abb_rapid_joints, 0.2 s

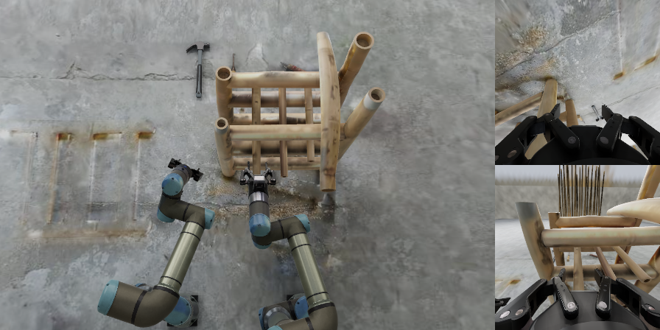R joints 104 -99 113 -169 -103 187, 556 -59 471, 91 0 -43, 0 -100 0, 65. L joints 72 -92 109 -141 -86 12, 607 238 307, 53 -8 -84, 41 89 17, 88. Camera 2 3 2158, 31 -1 -95, 0 -100 1
T_ROB_R: MoveAbsJ [104.1,-98.7,113.3,-169.1,-102.6,186.6], vmax, fine, tool0;
T_ROB_R: g_MoveTo 65.1;
T_ROB_L: MoveAbsJ [71.9,-91.7,109.5,-140.8,-85.7,11.5], vmax, fine, tool0;
T_ROB_L: g_MoveTo 87.6;

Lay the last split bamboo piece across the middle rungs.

T_ROB_R: MoveAbsJ [104.3,-100.4,109.1,-163.4,-102.7,186.6], vmax, fine, tool0;
T_ROB_R: g_MoveTo 64.3;
T_ROB_L: g_MoveTo 87.5;
